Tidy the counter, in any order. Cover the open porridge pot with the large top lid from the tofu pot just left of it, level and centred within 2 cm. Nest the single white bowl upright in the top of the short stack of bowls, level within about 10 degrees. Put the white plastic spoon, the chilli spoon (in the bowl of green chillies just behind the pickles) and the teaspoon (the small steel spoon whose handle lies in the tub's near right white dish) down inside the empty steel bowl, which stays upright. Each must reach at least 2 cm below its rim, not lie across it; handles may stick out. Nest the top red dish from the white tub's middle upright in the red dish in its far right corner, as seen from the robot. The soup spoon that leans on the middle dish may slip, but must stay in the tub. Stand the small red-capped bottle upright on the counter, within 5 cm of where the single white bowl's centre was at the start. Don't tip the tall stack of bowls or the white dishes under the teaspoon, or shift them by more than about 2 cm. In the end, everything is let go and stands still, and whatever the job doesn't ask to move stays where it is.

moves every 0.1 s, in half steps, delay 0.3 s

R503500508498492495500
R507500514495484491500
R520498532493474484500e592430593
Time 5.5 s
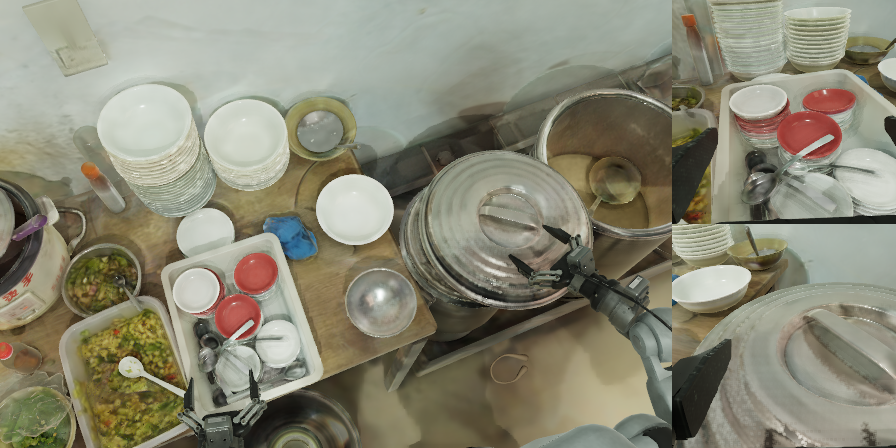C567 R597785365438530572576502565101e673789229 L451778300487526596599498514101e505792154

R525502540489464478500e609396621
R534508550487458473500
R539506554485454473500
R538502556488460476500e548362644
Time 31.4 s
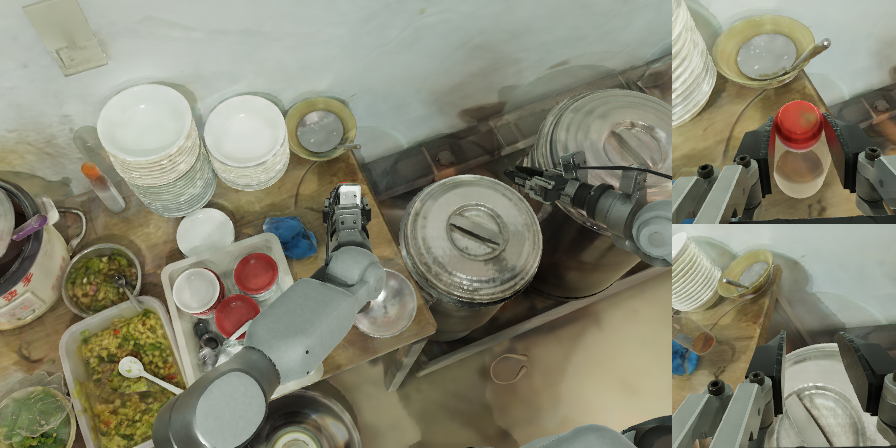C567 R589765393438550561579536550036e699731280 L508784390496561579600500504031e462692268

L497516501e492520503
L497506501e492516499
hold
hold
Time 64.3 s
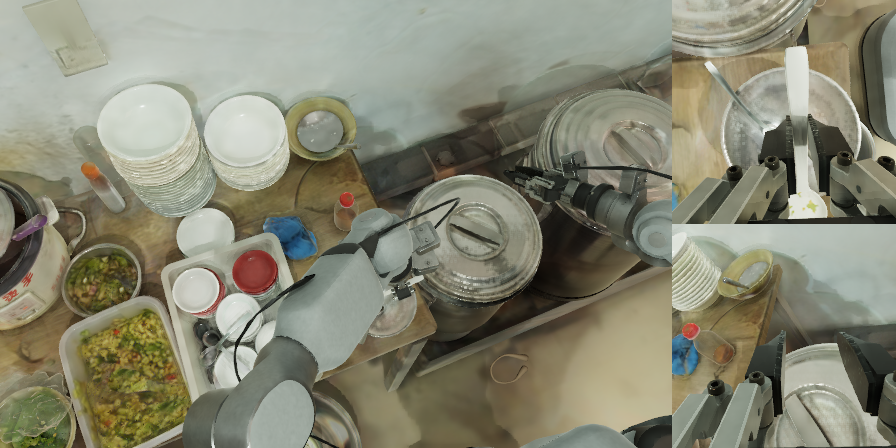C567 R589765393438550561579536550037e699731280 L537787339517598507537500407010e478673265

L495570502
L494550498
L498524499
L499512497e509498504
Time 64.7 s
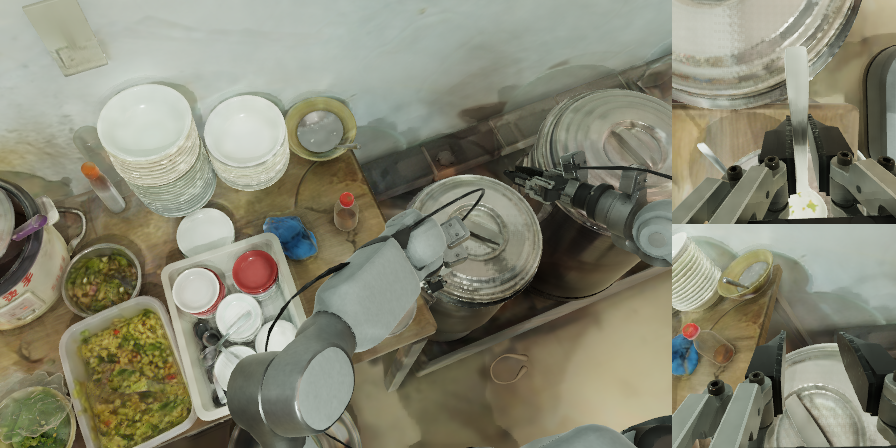C567 R589765393438550561579536550037e699731280 L550797344519598509543500410010e487676275

Le509494499
L496502500
hold
hold
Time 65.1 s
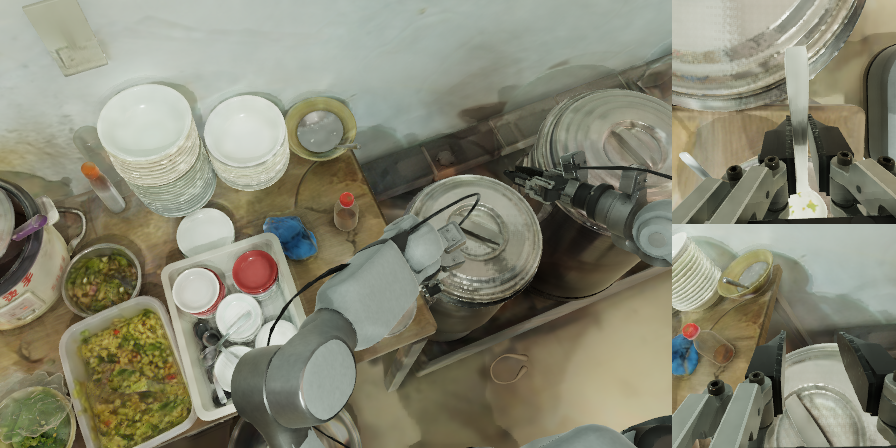C567 R589765393438550561579536550037e699731280 L550801344519598509543500410010e488678277

L498502499500500500514
L500500500500500500514
L500500500500500500512
hold
L500480500
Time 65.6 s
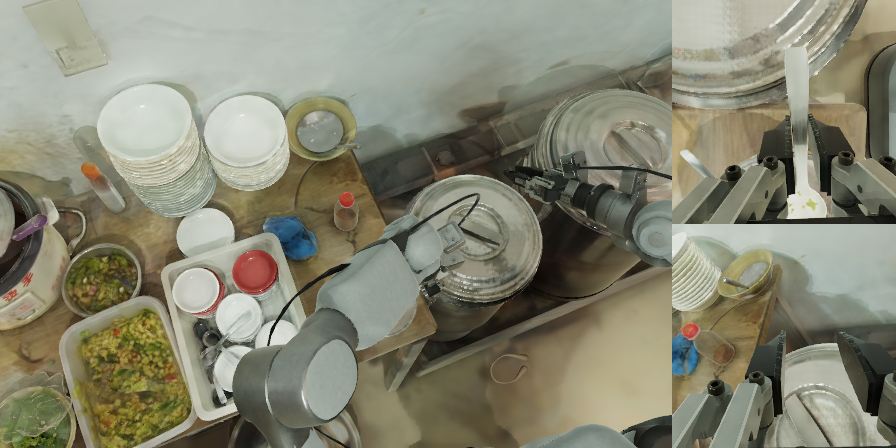C567 R589765393438550561579536550037e699731280 L550801344519598509543500410015e488678277

L500462500
L492428499503498499500e507454462
L484406498503496497500e501442444
L448402490508492490520
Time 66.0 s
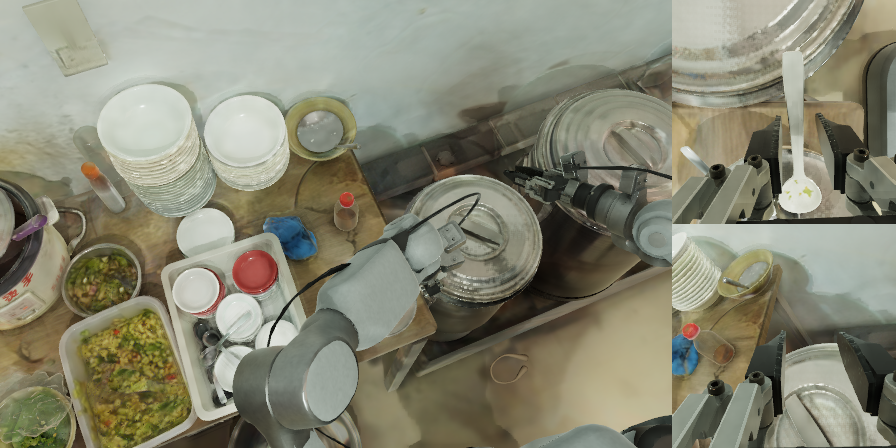C567 R589765393438550561579536550037e699731280 L550799344519598508543499410022e488676275

L423412478510488485520
L402430465512486481532e422464383
L402442459513486479522e430472378
L401454461509484482528
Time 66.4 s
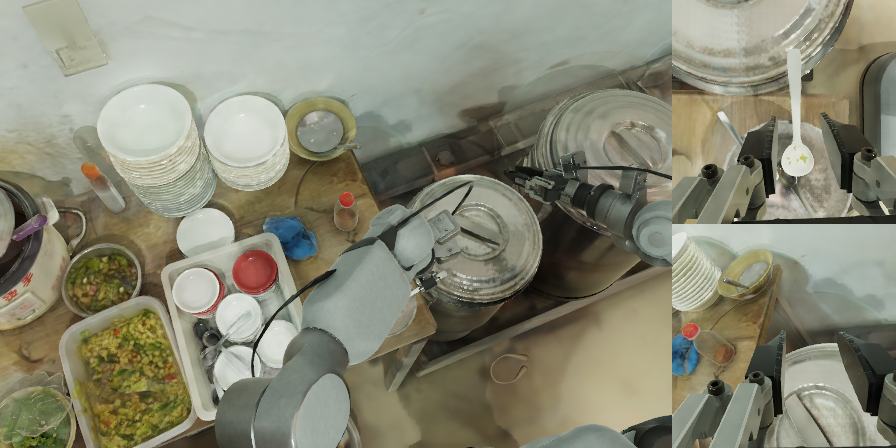C567 R589765393438550561579536550037e699731280 L544782342523596513547500412033e484667263

L414458466509486484518
L443470475507492488516e472494429
L461480484506494491508e495490453
L480492490501496498505
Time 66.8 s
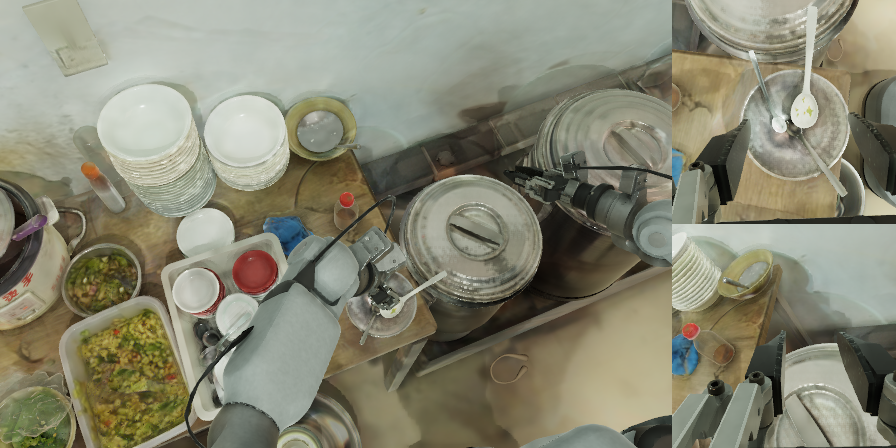C567 R589765393438550561579536550037e699731280 L524770336535591523556500417067e469663241

L493498495
hold
hold
hold
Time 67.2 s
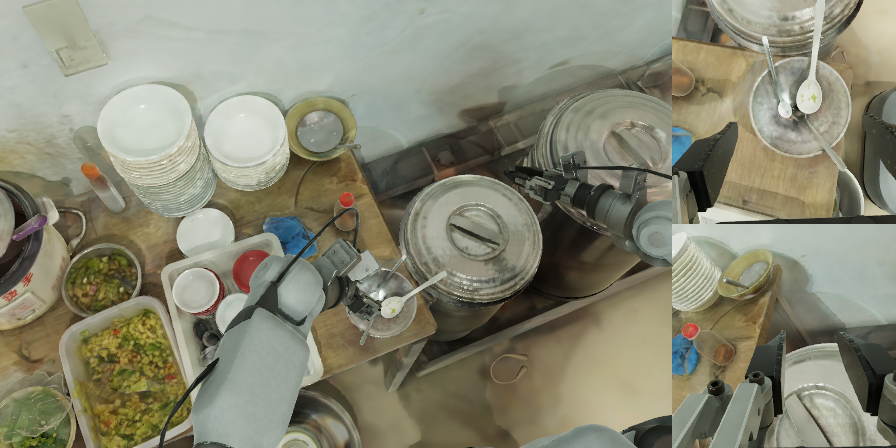C567 R589765393438550561579536550037e699731280 L517766333538588527559500419079e466663232

hold
hold
hold
hold
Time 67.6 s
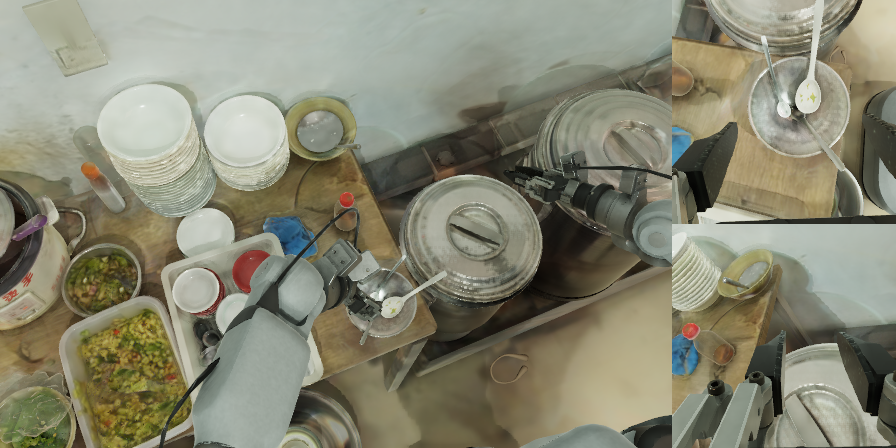C567 R589765393438550561579536550037e699731280 L517766333538589527559500419079e466662232

hold
hold
hold
hold
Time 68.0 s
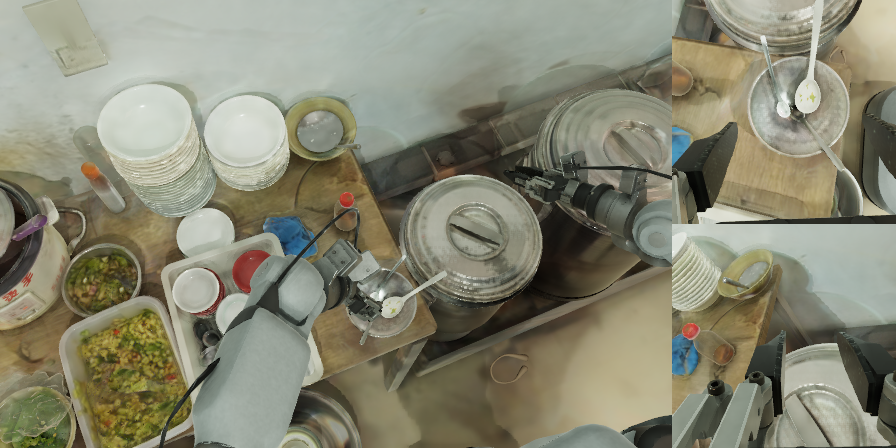C567 R589765393438550561579536550037e699731280 L518766333538589527559500419079e466662232

hold
hold
hold
hold
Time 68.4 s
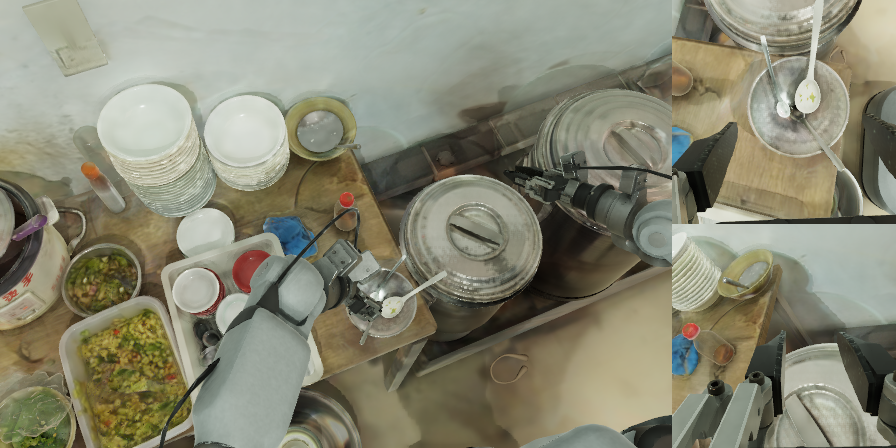C567 R589765393438550561579536550037e699731280 L518766333538589527559500419079e466662232

done
